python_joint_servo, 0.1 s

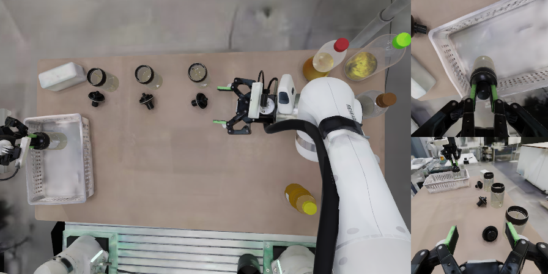R joints 8 11 -4 -128 89 108 -136, 546 -140 145, 12 96 -25, 99 -13 0, 82. L joints -17 -18 20 -139 7 123 108, 449 442 138, 0 0 -100, -96 28 0, 22. Camera 449 -206 852, 1 14 -99, 0 -99 -14
right.servo_j([0.139, 0.199, -0.070, -2.225, 1.562, 1.889, -2.370])
right.gripper.move(0.082)
left.servo_j([-0.292, -0.314, 0.345, -2.418, 0.124, 2.144, 1.882])
left.gripper.move(0.022)

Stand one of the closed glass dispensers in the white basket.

right.servo_j([0.142, 0.235, -0.068, -2.217, 1.643, 1.945, -2.402])
left.gripper.move(0.000)
